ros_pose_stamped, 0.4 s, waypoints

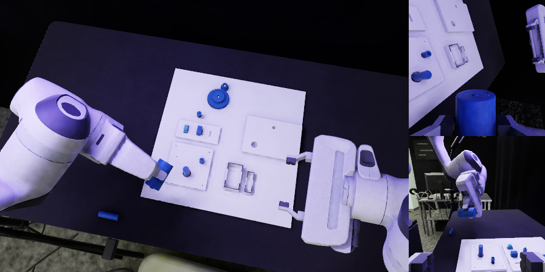R 451 -181 218, 2 96 -27, 100 -2 0, 77. L 426 79 169, -19 -81 -55, -30 -48 82, 33. Camera 305 -50 807, 33 7 -94, 22 -98 0
right_pose: {position: {x: 0.4514, y: -0.1809, z: 0.2177}, orientation: {x: -0.569, y: -0.558, z: -0.432, w: 0.422}}
right_gripper: {position: 0.0773}
left_pose: {position: {x: 0.4257, y: 0.0789, z: 0.1692}, orientation: {x: 0.861, y: -0.180, z: -0.012, w: 0.475}}
left_gripper: {position: 0.0328}

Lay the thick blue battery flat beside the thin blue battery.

right_pose: {position: {x: 0.4488, y: -0.1848, z: 0.2104}, orientation: {x: -0.568, y: -0.576, z: -0.412, w: 0.419}}
right_gripper: {position: 0.0779}
left_pose: {position: {x: 0.4131, y: 0.1093, z: 0.1552}, orientation: {x: 0.865, y: -0.339, z: 0.003, w: 0.370}}
left_gripper: {position: 0.0107}
